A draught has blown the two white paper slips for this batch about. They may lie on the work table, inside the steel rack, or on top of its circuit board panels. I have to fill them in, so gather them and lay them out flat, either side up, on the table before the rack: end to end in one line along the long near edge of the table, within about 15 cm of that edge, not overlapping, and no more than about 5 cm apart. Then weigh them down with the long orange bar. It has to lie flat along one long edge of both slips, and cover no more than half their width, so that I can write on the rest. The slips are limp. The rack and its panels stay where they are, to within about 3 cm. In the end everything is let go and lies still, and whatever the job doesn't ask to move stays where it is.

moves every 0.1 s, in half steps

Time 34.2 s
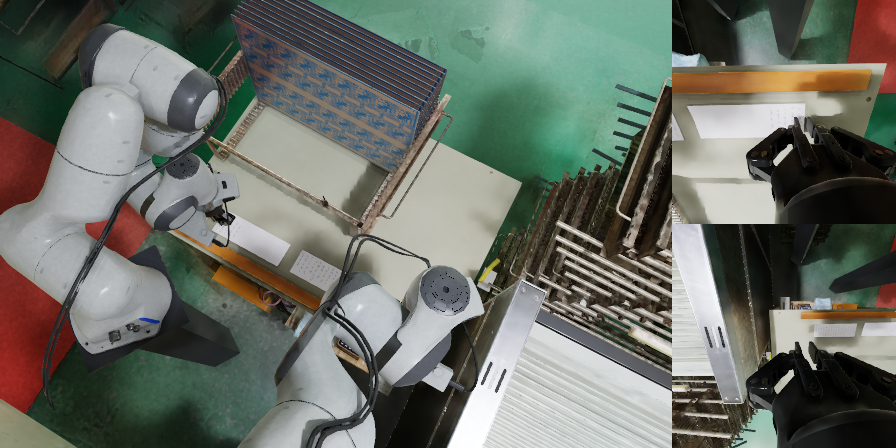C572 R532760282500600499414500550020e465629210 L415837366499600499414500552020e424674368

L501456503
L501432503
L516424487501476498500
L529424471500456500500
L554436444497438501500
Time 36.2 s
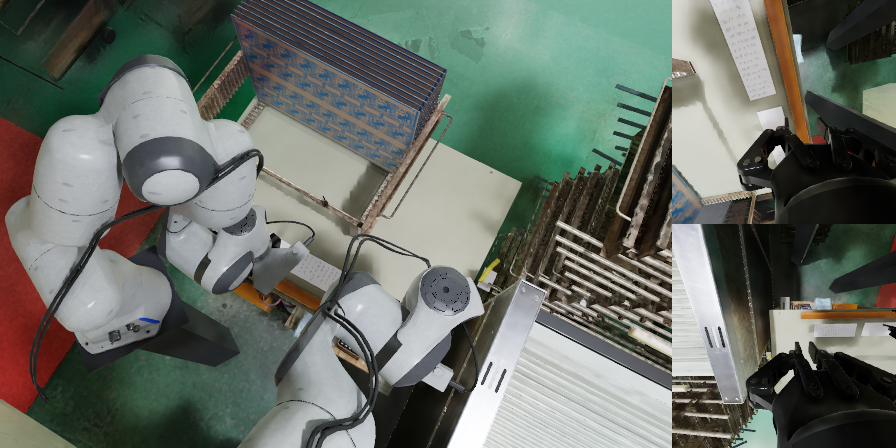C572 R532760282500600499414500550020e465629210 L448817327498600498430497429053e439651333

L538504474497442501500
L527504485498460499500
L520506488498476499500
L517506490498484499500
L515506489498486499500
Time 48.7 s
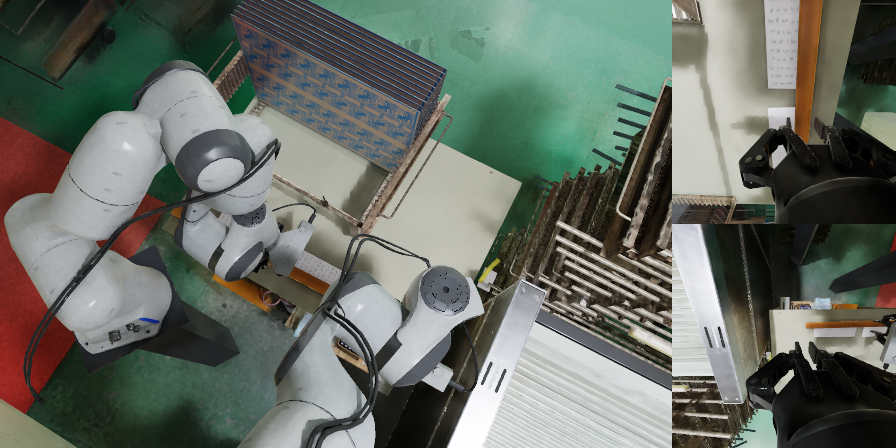C572 R532760282500600499414500550020e465629210 L452831338500600500452500412046e444665342

L495382479
L497384480
L499392480
L498426482
L500456485
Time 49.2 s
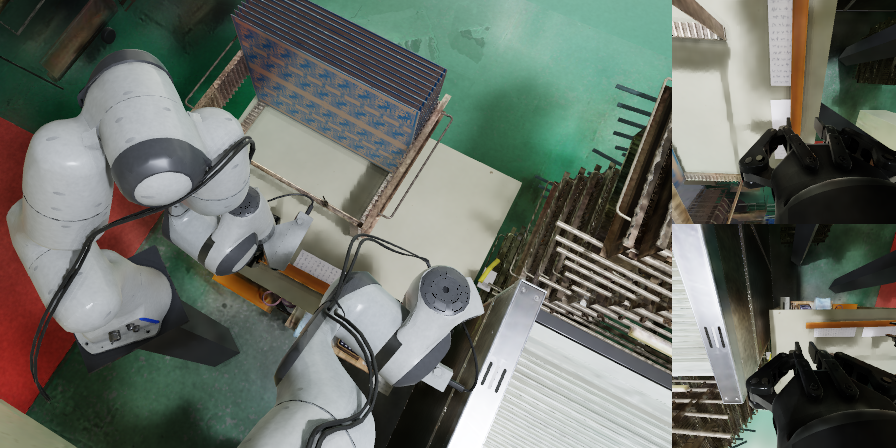C572 R532760282500600499414500550020e465629210 L451815337500600500451500413046e435647332

L499482487
L501498487
L503504488
L504506489
L508504490
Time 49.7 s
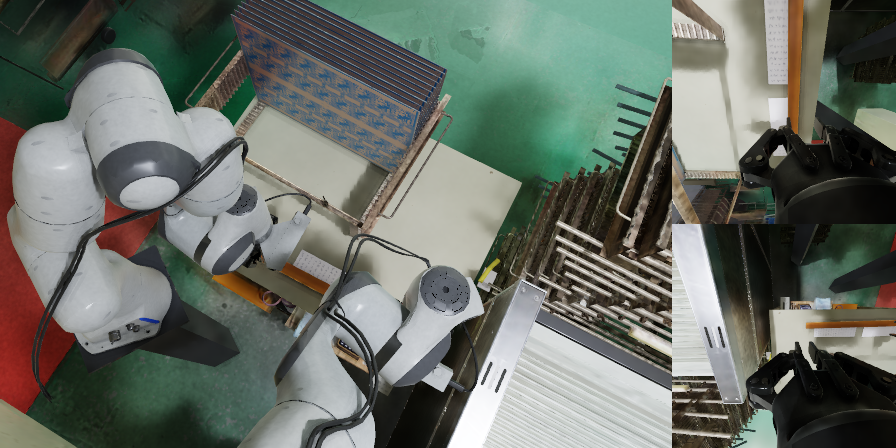C572 R532760282500600499414500550020e465629210 L450812336499600499451499413046e433644330

L511504494
L512502498
L509502499
L504502501
hold
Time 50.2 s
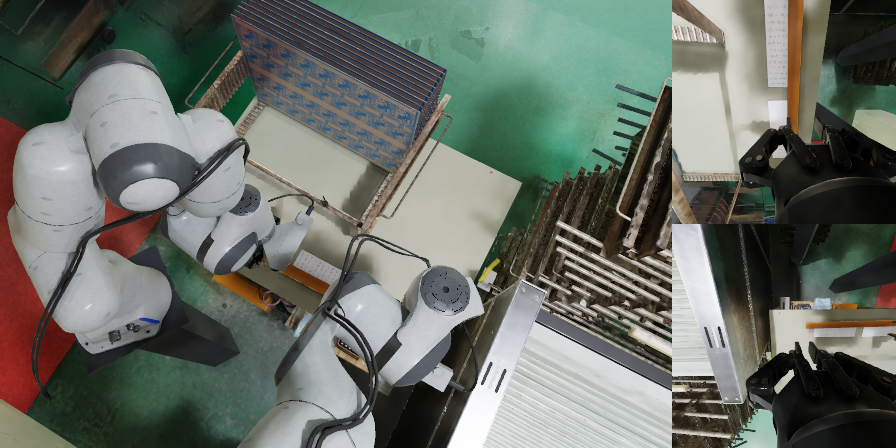C572 R532760282500600499414500550020e465629210 L451812335499600498451498413046e433644329

hold
hold
hold
hold
hold
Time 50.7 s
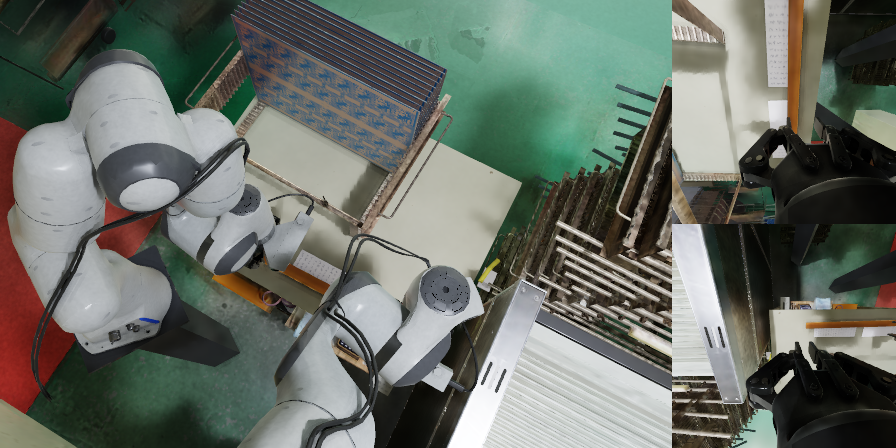C572 R532760282500600499414500550020e465629210 L451812335499600498452498413046e433644329

hold
hold
hold
hold
hold
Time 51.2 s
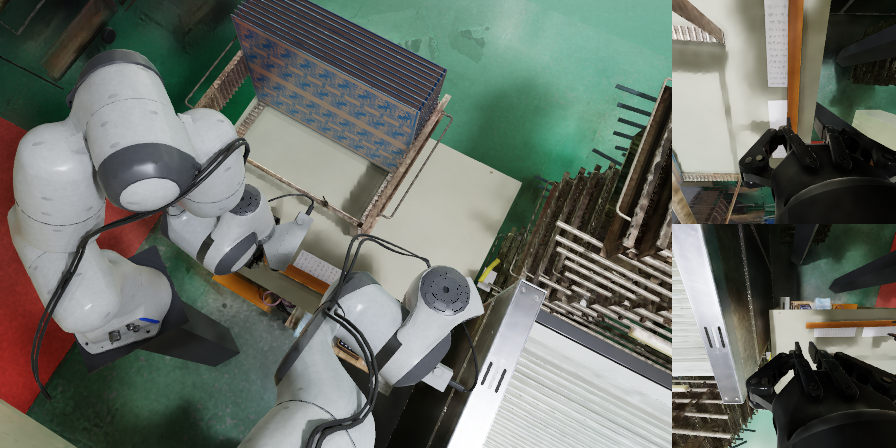C572 R532760282500600499414500550020e465629210 L451812335499600498452498413046e433644329

done
